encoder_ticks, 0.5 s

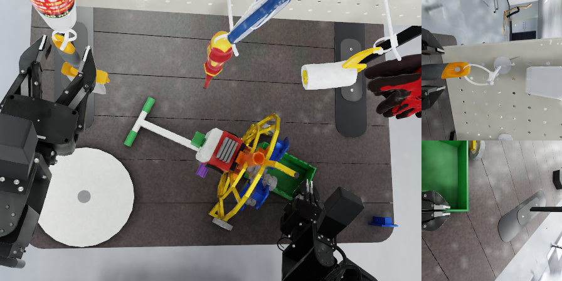R joints -4 -16 40 -88 -55 12 -65, 448 -141 35, 64 -31 -71, -44 -90 0, 3. L joints -9 37 -10 -102 39 23 3, 614 287 316, 96 -22 -18, -23 -97 -1, 44. Camera 446 212 856, 12 -19 -98, -1 -98 19
1997,1870,2499,1051,1417,2180,1308,3,1949,2470,1934,883,2496,2306,2081,44

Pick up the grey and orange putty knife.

1949,1884,2550,1097,1390,2145,1289,34,1938,2464,1927,894,2491,2303,2075,0
